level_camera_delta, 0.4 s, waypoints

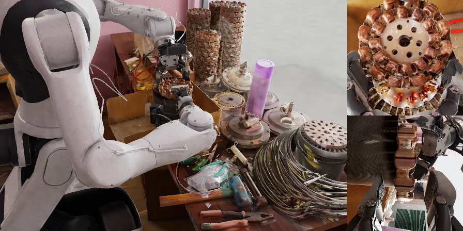R 14 532 909, -26 7 96, -2 -100 7, 59. L -3 529 986, 20 67 -71, -96 1 -26, 106. Camera 720, 0 57 82, 100 1 0

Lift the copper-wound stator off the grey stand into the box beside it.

R500500500500500500496 L500500486500501501498
